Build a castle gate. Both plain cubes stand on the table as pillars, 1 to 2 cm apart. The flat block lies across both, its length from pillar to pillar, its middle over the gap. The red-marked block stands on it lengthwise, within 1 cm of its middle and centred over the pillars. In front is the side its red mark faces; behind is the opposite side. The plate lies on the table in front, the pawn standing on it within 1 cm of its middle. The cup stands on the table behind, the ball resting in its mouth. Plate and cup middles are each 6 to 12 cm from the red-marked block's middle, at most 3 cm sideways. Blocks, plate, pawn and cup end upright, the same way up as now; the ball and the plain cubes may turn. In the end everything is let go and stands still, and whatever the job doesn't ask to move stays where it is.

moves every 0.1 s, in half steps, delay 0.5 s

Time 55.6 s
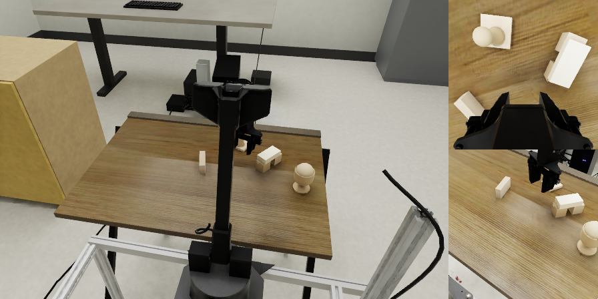C538 R511626409499600500411500545035

R459504505502478499500
R462506501502478499500
R467508502502478499500
R471508502502480499500
R479504501502488499500
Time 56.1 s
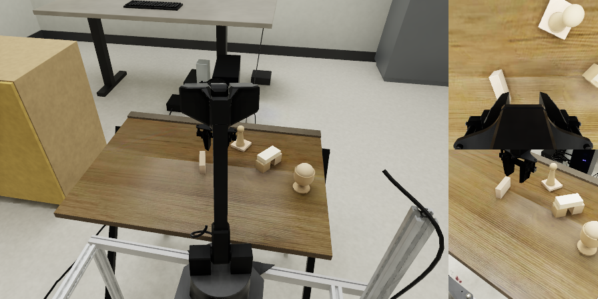C538 R496626410499600500402499518035

R485508499500490500500
R491512499500490500500
R490514497500488500500
R490514497500488500500
R490516495497490499500
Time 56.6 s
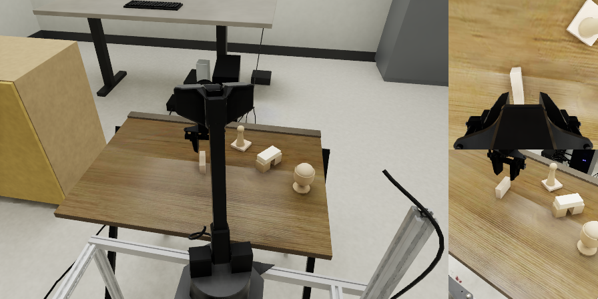C538 R489627410499600500400499505035

R492512495497492499500
R492506496498494501500
R495504498
R493502498
R495502498
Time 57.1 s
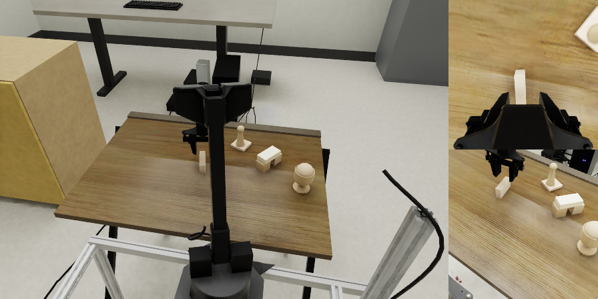C538 R488629410499600501400499499035

R493502498
R496502500
R497502499
hold
hold
R497508499
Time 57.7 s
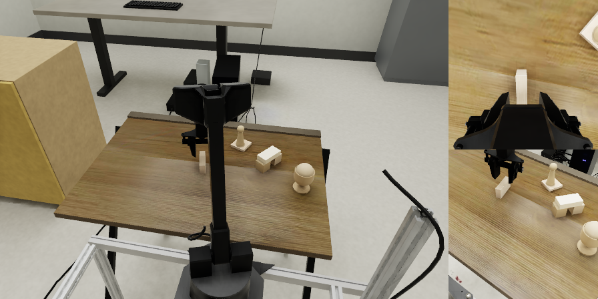C538 R488630410499600500400499497035

R499516498502498499500
R500526496
R499530496
R501528497
R500526496
R501520497497502499500
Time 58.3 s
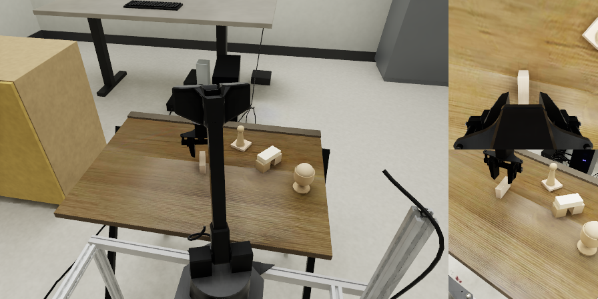C538 R487631410499600501400499496035

R501514497
R500506500500502500472
R502502499500502500472
R502502499499502498486
R502502499499502498492
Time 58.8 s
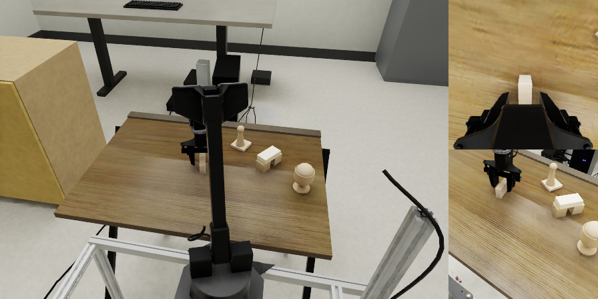C538 R487638410499600501400499495035

R500500500500502500492
R500500500500502500492
R501488504
R501472508504500500490
R499464509
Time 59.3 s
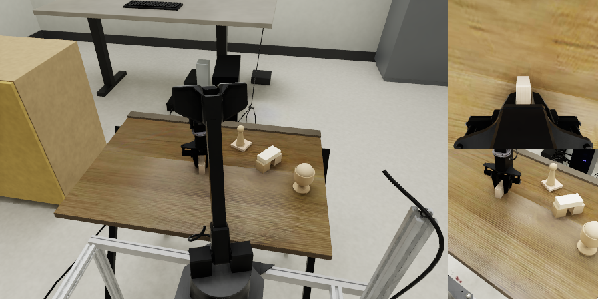C538 R487639409499600500400499495016

R500462506
R499468509
R500478511
R501486508
R498486507
R498486507
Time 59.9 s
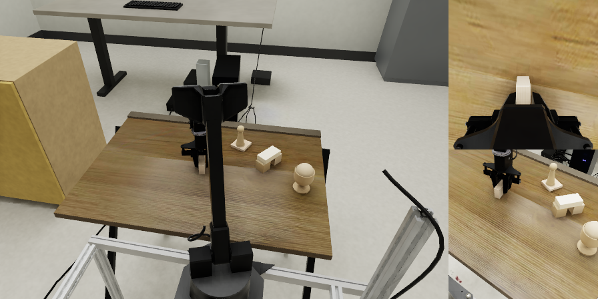C538 R487638409500600498400500496016

R500486506
R500490504
R499492503
R501496502
hold
hold
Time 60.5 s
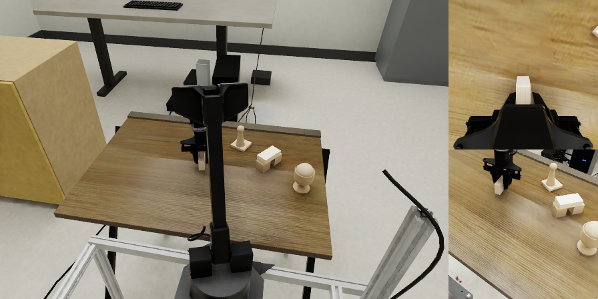C538 R487635409500600500400500496016

hold
R506486500500508500490
R511470502500516500490
R527452505502526499490
R537444503502532499490
R560452505502536499490
R573464507502536499490
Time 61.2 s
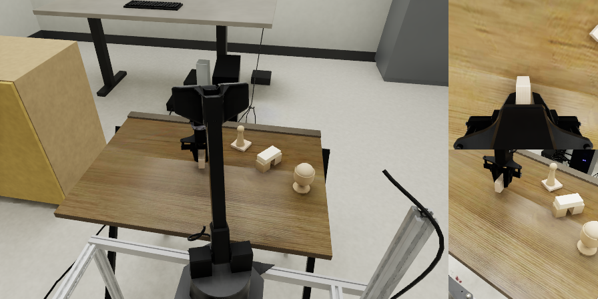C538 R487634410500600500400500496016

R555482503502526499490
R556490502502526499490
R569492502500532500490
R556494502500526500490
R560504501500526500490
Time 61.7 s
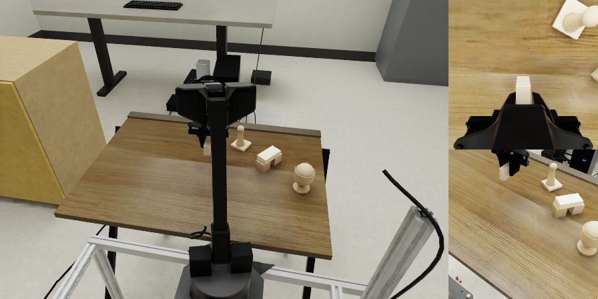C538 R494623410499600500402499518016

R568510500497532499490
R555510499496526500490
R559508499498526501490
R570510499498532501490
R555510499497526499490
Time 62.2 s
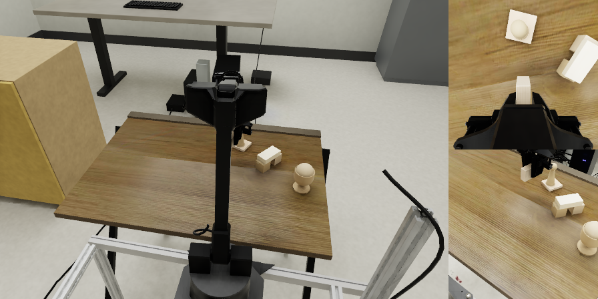C538 R507620411500600501408500539016

R552516497497528503490
R557524498496532506490
R547540495495528504490
R531556493495524504490
R512552491495514504490
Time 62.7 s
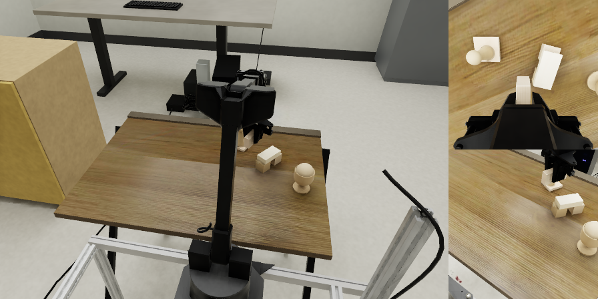C538 R521619411501600502419499559016

R504544492495506504490
R501532491497504503490
R501528491
R501520491496504501515
R501516491494504502515
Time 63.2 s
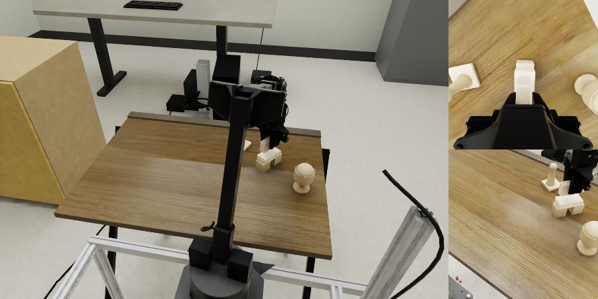C538 R531625411501600501432499573016

R502514493497502503510
R502516493
R504516492494504502500
R502514493
R501480497500500500500
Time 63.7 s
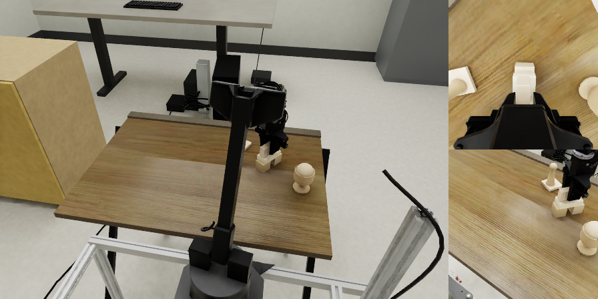C538 R531628411500600501433499574024

R503446503504500499500
R503418507504500499523
R504396509507500497523
R504406509509498496512
R502428506506496498500
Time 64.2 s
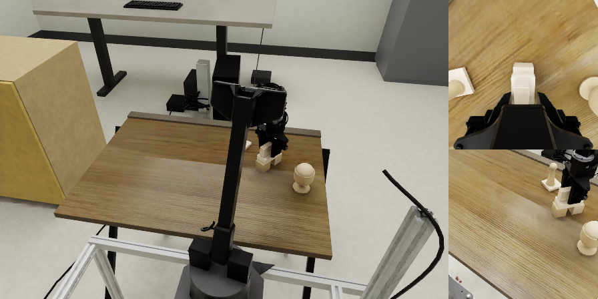C538 R531629411500600500433500574029

R502460506
R502480506
R501490502
R501490502
R503488501
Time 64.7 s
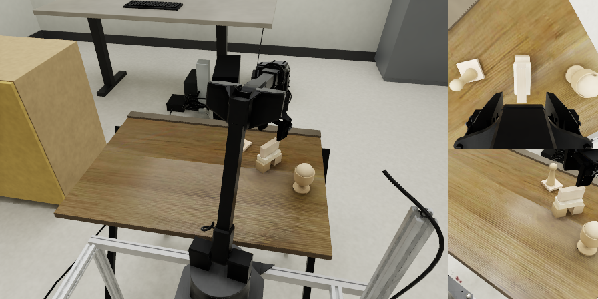C538 R531613410499600499434500575052

R501490502
R501494502
hold
hold
hold
hold
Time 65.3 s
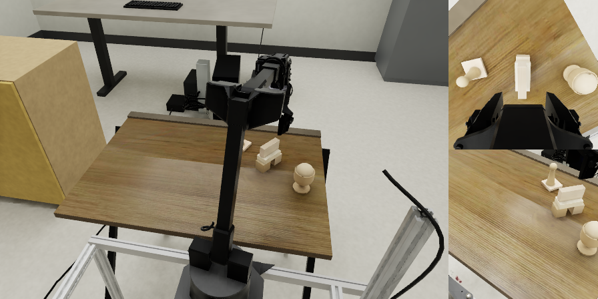C538 R531610411500600500433500574052

hold
hold
hold
hold
hold
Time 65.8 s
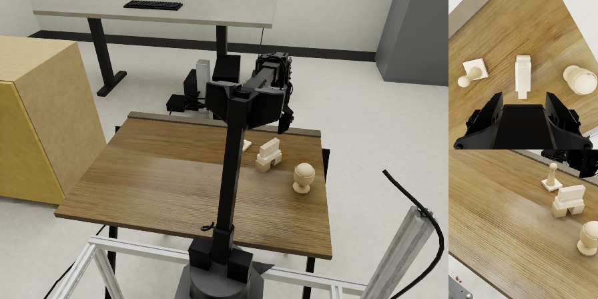C538 R531610411500600501433499574052

hold
hold
hold
hold
hold
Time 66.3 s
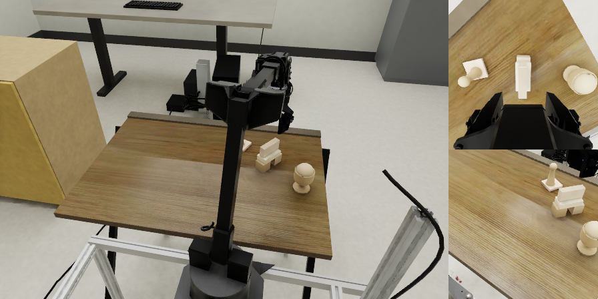C538 R531609411500600501433499574052

done
